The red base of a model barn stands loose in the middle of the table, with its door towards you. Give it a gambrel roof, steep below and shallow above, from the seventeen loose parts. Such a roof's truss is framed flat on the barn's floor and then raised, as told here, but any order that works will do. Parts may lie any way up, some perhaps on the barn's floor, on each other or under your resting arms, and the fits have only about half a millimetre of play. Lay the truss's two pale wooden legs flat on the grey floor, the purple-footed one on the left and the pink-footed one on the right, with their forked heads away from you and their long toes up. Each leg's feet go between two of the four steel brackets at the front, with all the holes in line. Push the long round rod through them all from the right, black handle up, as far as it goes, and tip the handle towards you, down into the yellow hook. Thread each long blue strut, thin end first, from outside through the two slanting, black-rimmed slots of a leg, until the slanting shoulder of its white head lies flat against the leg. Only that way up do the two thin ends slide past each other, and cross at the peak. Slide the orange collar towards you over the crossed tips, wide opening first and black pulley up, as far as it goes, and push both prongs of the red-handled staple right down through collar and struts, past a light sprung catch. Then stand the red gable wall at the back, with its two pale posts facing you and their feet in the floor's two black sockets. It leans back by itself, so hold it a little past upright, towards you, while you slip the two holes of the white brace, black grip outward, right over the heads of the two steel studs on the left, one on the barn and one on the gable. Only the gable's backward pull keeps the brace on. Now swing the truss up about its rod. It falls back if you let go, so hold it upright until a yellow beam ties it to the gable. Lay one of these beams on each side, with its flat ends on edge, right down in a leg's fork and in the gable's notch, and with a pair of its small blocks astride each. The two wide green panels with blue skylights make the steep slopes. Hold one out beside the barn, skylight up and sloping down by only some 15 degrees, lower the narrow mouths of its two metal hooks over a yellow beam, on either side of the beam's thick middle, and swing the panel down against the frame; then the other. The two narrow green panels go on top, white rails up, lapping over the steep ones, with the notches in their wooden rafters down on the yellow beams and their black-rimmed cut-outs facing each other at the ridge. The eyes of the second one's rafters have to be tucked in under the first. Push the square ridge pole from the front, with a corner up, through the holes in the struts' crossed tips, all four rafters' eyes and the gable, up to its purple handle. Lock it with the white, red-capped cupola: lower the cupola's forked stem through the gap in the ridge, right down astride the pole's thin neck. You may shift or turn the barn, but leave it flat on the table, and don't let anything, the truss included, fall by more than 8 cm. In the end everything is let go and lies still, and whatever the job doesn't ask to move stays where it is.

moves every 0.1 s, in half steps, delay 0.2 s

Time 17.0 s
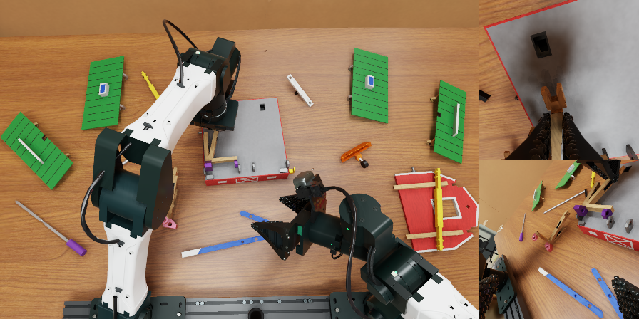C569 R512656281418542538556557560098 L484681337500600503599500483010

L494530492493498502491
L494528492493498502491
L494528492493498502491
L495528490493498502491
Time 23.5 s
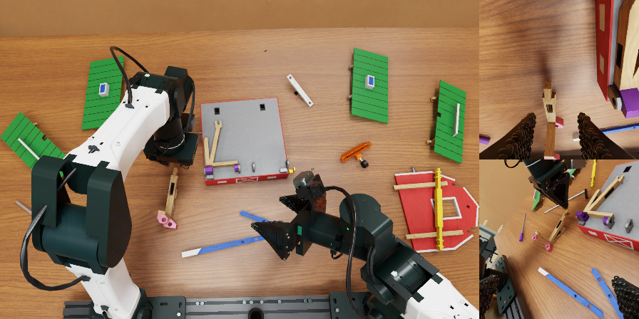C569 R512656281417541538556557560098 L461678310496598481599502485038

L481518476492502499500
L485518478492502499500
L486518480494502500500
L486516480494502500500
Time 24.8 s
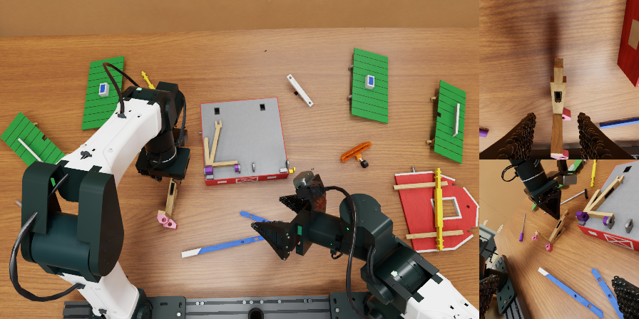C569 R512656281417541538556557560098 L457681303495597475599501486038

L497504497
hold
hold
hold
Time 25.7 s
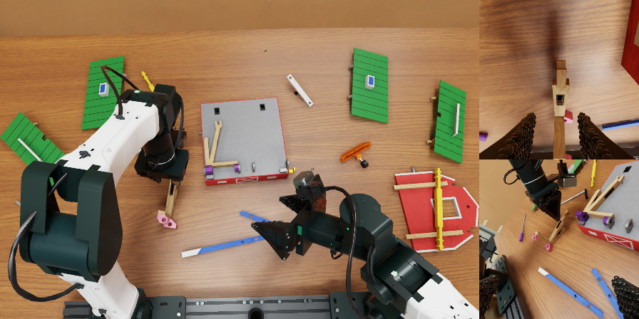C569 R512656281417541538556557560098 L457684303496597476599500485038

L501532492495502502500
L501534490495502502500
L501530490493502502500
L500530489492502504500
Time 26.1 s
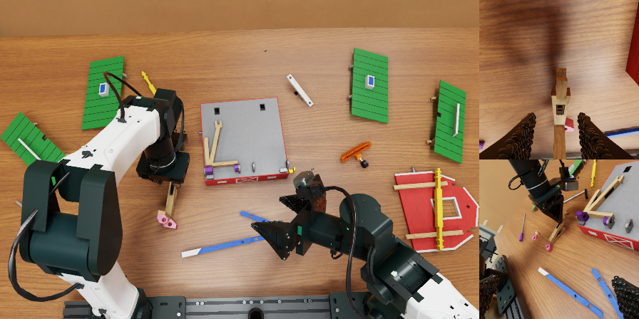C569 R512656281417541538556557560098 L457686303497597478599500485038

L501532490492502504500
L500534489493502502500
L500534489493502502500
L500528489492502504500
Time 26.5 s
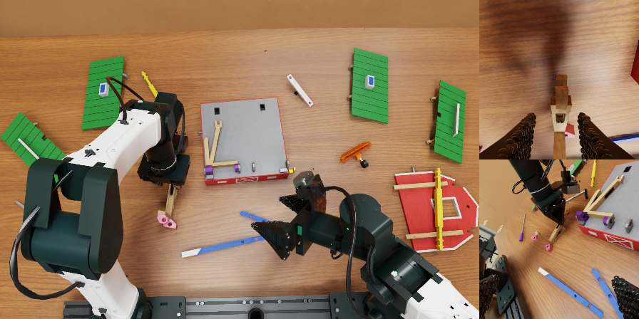C569 R512656281417541538556557560098 L457689303497597478599500485038

L501522490492502504500
L501518490493502502500
L501516492495502502500
L501516492493502502500
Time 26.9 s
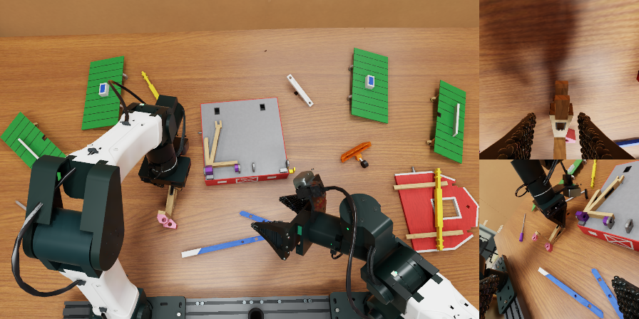C569 R512656281417541538556557560098 L457691302496597478599500485038

L500514494495502502500
L499512496
L499506497
hold
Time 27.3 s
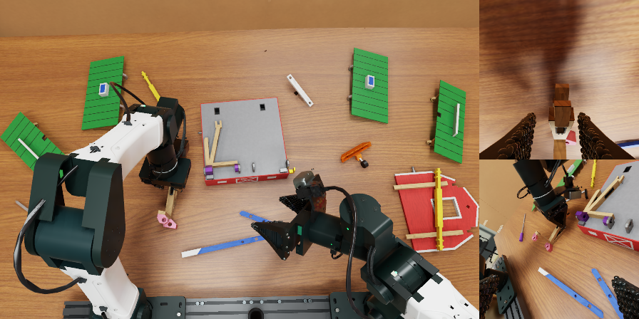C569 R512656281417541538556557560098 L457692301496597476599500485038

L501502498499500502468
L501502498499500502468
L500500500499500502488
L500500500499500502491
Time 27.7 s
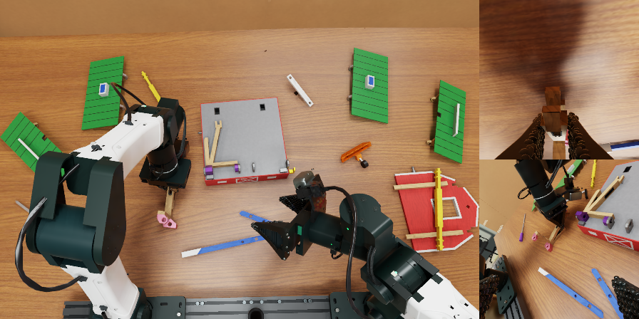C569 R512656281417541538556557560098 L457692301496597475599500484016

L500500500500500500491
L500500500500500500491
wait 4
R492496499506494494460 L506478500499500496490
R484492498514486486460 L511454500498500493490
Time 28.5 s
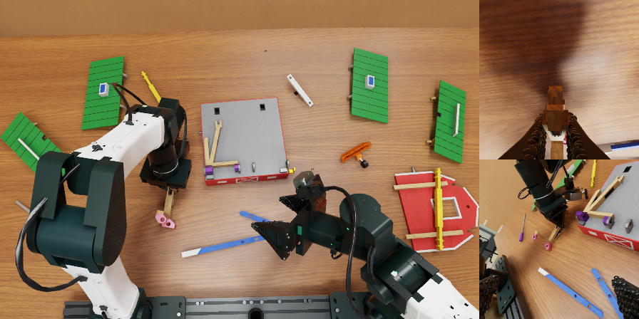C569 R512656281417541538556557560098 L457692301496597475599500484016

R470486500518476479460 L529442491495498477490
R461484497524468474471 L546434495497496461490
R457484495524464473483 L559436489497494448490
R456484493525460471500 L565436489498494440490
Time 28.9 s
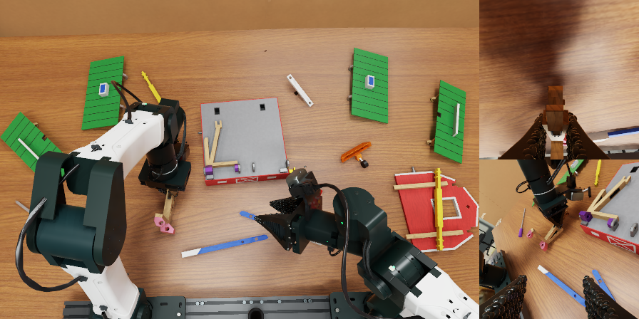C569 R509654281418547533555550566034 L459689296500594466599494485016

R454486492524460473500 L565436489499492438490
R452488492526458475500 L566436487499490438490
R452492492526456475500 L566432487501488437490
R453496490525456477500 L565428485499486436490
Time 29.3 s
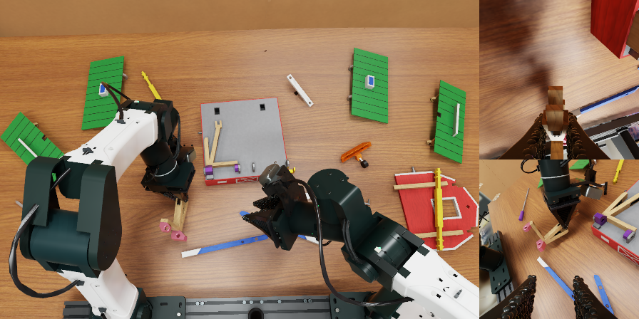C569 R502652280420556521547537580031 L467684293525588461595469490016

R452496487524454479500 L562424486499486436490
R452498485524454479500 L560422492500484439490
R466500488520466486500 L545434499504486453490
R469502487517468489500 L540434501505486455490
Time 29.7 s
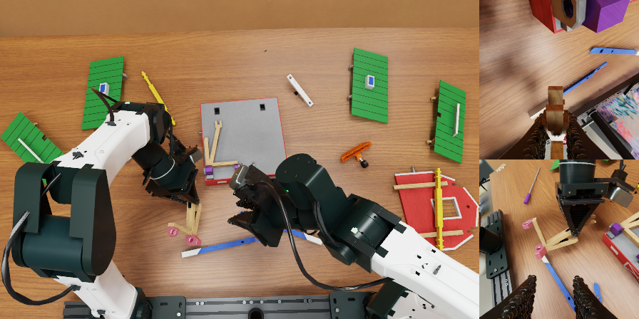C569 R494651279424565510533525591031 L475677289549576458584445498016

R471504486514468486500 L534436501504486459490
R470506487513468488500 L530438500505486461490
R472506488512470489500 L523446502507488468490
R476506485510474491500 L516452502507488475490
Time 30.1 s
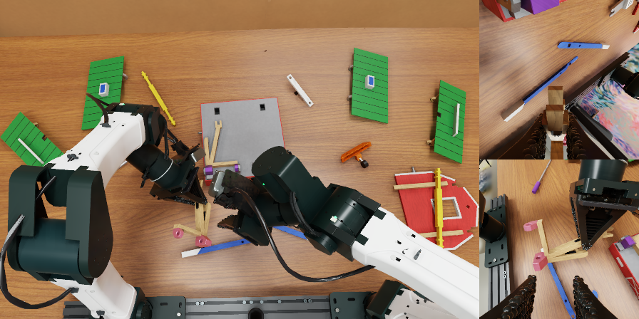C569 R489650278428569503521518596031 L479672288563566460574432504016

R476506485509474493500 L511456504505490480490
R479506486507476492500 L509460503504490482490
R485508488506482494500 L507464505507492486490
R484508486505484493500 L506466506508492488490
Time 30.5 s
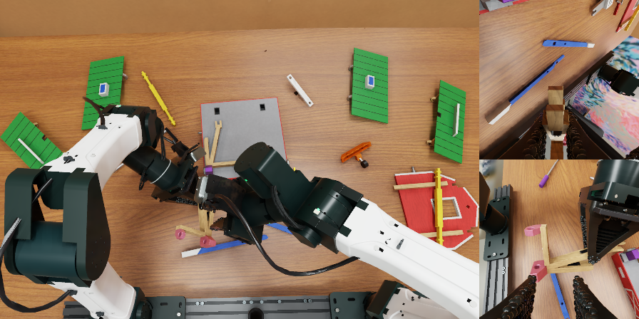C569 R486650277431572498511513598031 L481669288568562461569428507016

R484508484501484492500 L505468504508494490490
R486510486501486492500 L505470504508494490490
R489510490499488496500 L505470504506494489490
R494508492501492496500 L505476504505496491490
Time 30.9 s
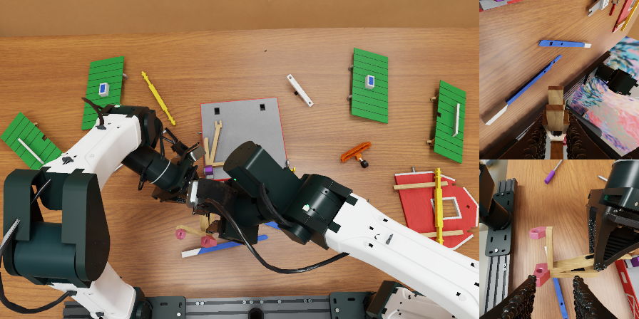C569 R484651276433574495506513599031 L481668288570561462568427507016

R496508492501492498500 L503486503504498495490
R496508492501494498500 L501494503
R496508492499494497500
R496506492499494497500
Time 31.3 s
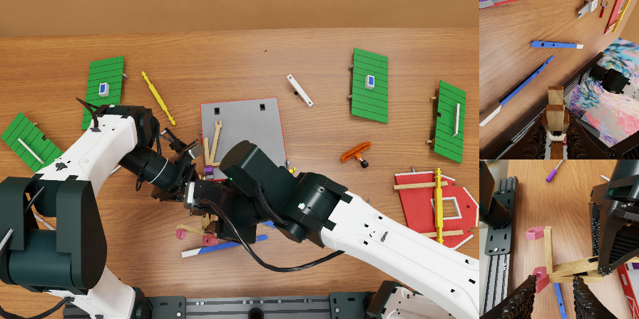C569 R484651276433574494505512599031 L482665288573559465565424506016

R498504495
R498500495
R499498497
hold
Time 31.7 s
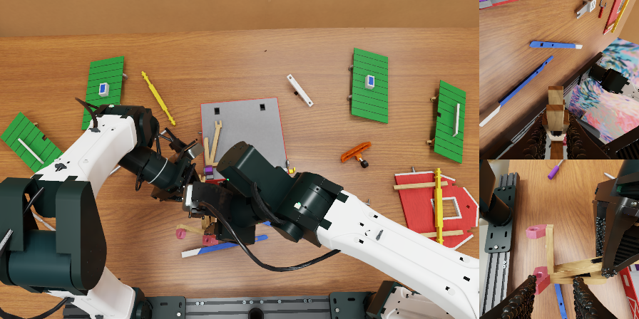C569 R484652275434575493503512599031 L482665288573559465565424506016

hold
hold
hold
hold
hold
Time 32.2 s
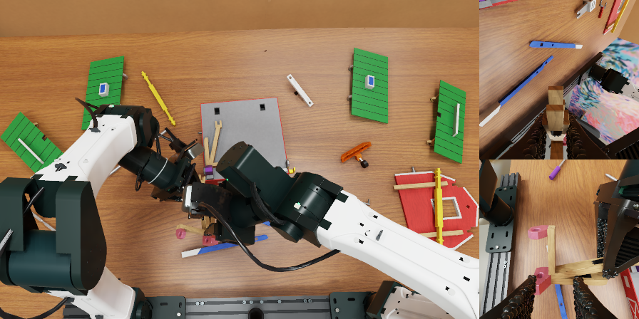C569 R483652275434575492502512599031 L482665288573559465565424506016

hold
R492510497501506498500
R486522497503510497500
R480530495503510497500
R487542495500510494500
R499544497499510491500
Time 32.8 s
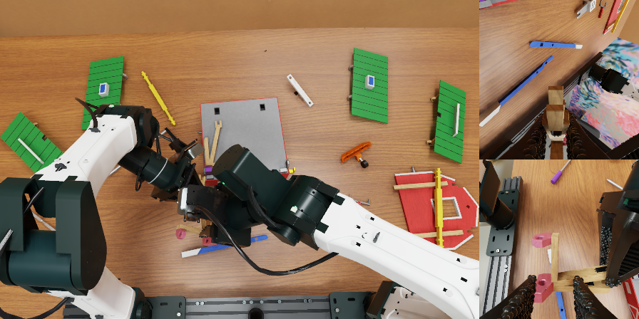C569 R480651274432573494501510600031 L482665288573559465565424506016

R501542498499510491500
R498538499498508493500
R498538499498508493500
R504536499498508493500
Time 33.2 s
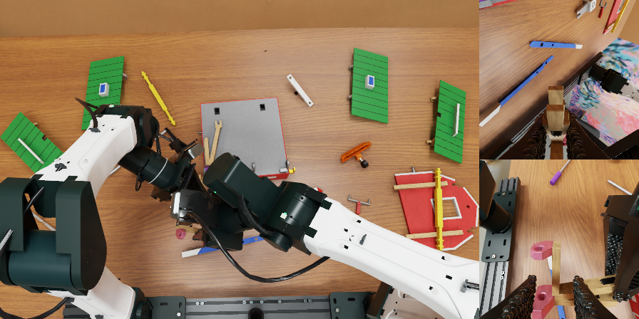C569 R477654273432574494502510600031 L481665288573559465565424506016

R504532499498508493500
R500532500500506494500
R498534499500506494500
R500534500500506494500
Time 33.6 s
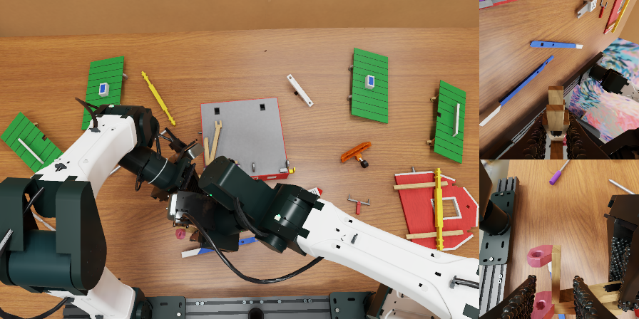C569 R476656273433574494502510599031 L481665288572559465565424506016

R504528499500506494500
R508526501498508493500
R510524501498508493500
R510524501500508494500
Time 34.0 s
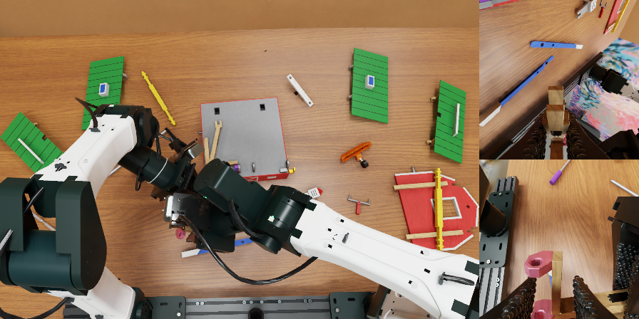C569 R475657273433574494502510600031 L481665288572559465565424506016

R510522501499506496500
R510522501499506496500
R508518501499506496500
R506510502
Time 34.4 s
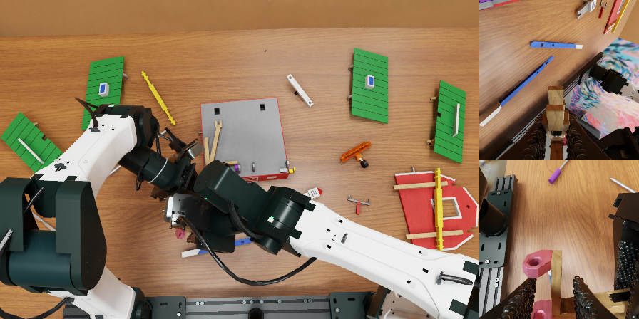C569 R475659272434575495503510599031 L481665288572559465565424506016

R502504501
hold
hold
R500498500500498500470
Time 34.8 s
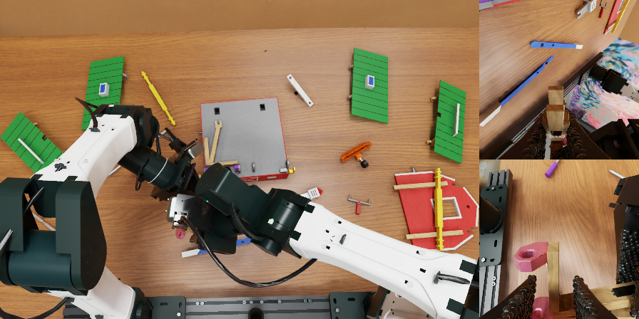C569 R476660273435576496506510599031 L481665288572559465565424506016

R500498500500498500470
R500498500500498500491
R500498500500498500493
R500498500500500500493
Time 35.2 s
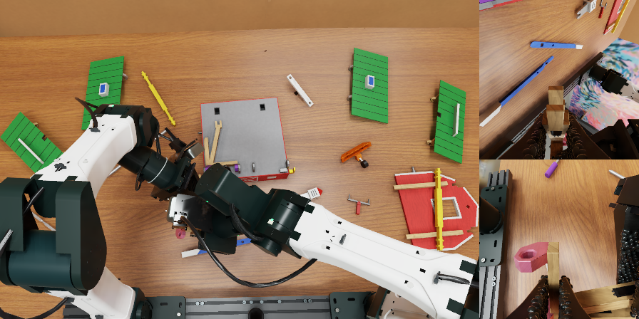C569 R476660273435576496506510599008 L481665288572559465565424506016

R500498500500500500493
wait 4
L500500500500500500514
L500500500500500500509
L500500500500500500506
R497496501
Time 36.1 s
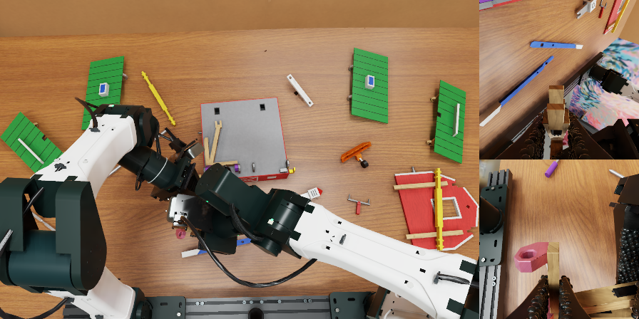C569 R476661273435576496506510599008 L481665288572559465565424506026

R497496501
R497496501
hold
L489494507
L477488511504502499500
L466482518506504500500
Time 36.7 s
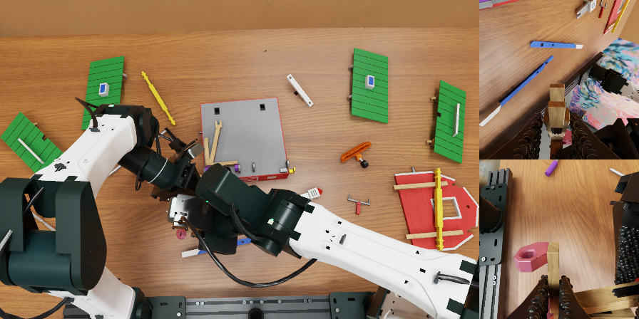C569 R476661273435576496506510599008 L481664288573559465565424507025

L462482516506506500500
R516504521506496494493 L465484515502504501500
R535510540514492486493 L468490514497504501500
R550512556518490479493 L480502508
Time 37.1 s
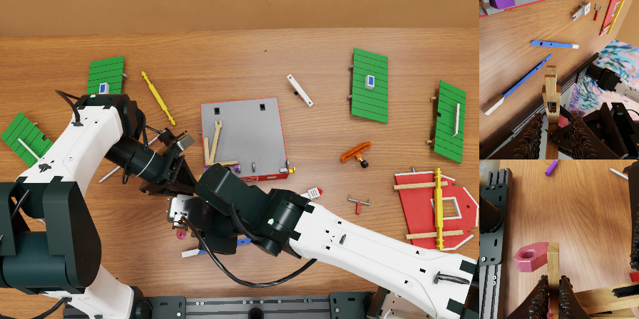C569 R477661272436577496505510599008 L476658291573559467565424506025

R560512572521492476493 L490514505
R563514575520490473493 L496518499496504501500
R562514577519490471493 L498518499
R561514579517490470493 L498518499
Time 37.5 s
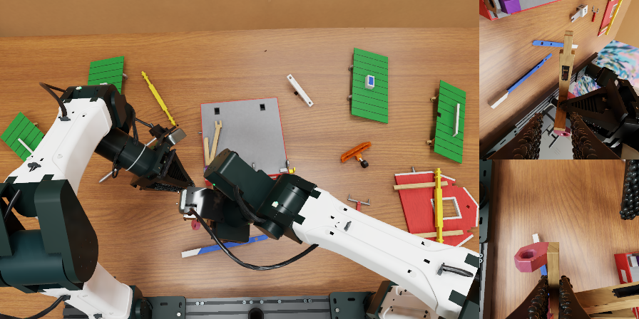C569 R486662280447585498503504600008 L473656292573560467565424506025

R561512581515490469493 L498518499
R543510560514492477493 L498514499
R541514563512490477493 L498508499
R547518565510490472493 L498504499
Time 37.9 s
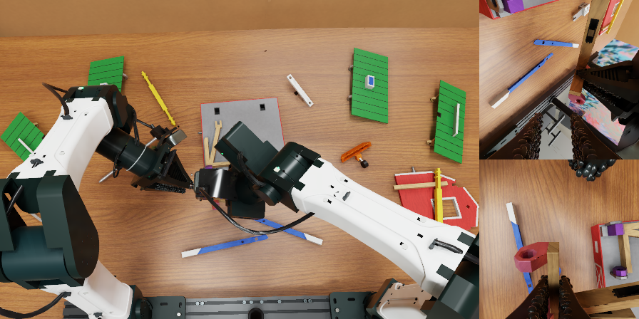C569 R494664291461592502501499600008 L473658292573559465565424507025

R552522580509492467494
R558526582509490467494
R561528581509490467493
R563530579509490469494
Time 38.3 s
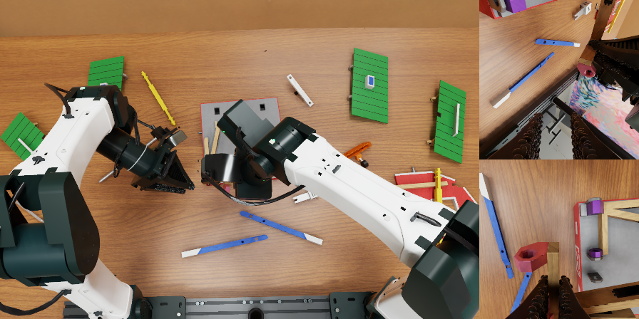C569 R501666301475597503497496600008 L473658292572559465565424507025

R547522555506490477494
R545518546504492478494
R545514541501494479494
R548516544498496480494
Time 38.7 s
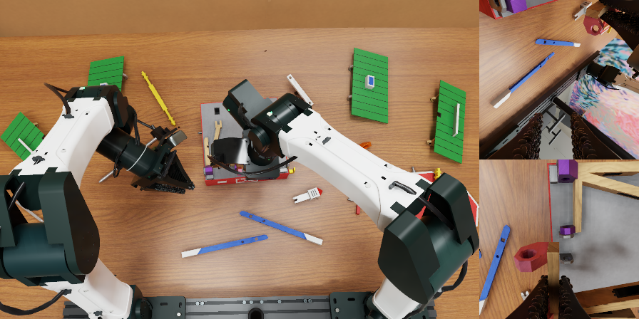C569 R507669310486599505492494600008 L473658292573559465565424507025

R546518539498498482494
R540516531499496485493
R531512521500496487493
R524516515499498491493
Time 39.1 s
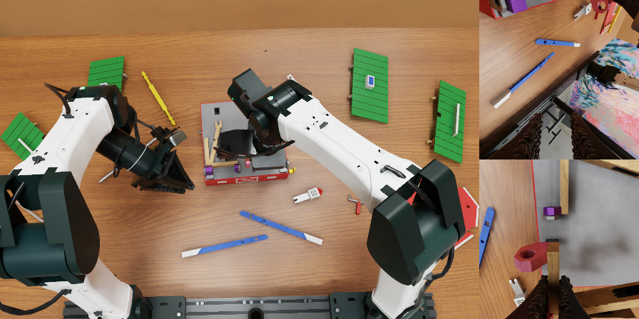C569 R512671316493600504491496599008 L473658292573559465565424507025

R521520512496500492493
R521524512496502492493
R521526512496502492493
R521526512496502492493
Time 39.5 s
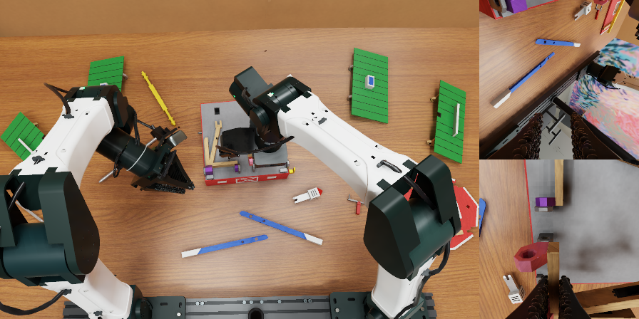C569 R513672317496600503490496599008 L473658292573559465565424507025

R521522512496502494493
R518518510498502495493
R516512510
R514510509
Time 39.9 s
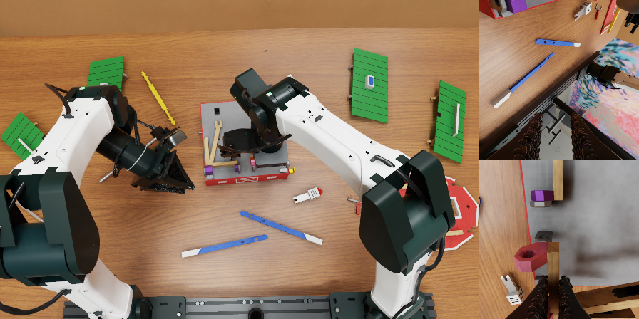C569 R514675317497600502491498600008 L473658292573559465565424507025

R514510509
R512508508
R511508506
R507506505
R504502501
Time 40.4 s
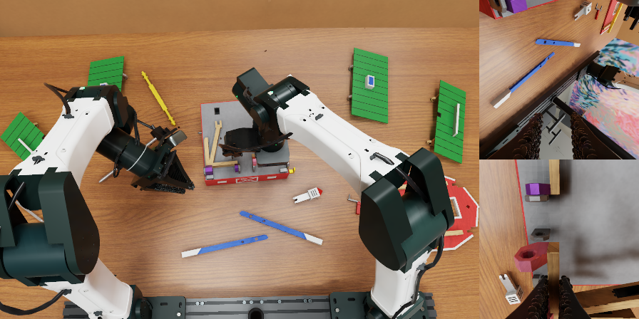C569 R515676318499600502491498600008 L473658292573559465565424507025

hold
hold
hold
R501504498
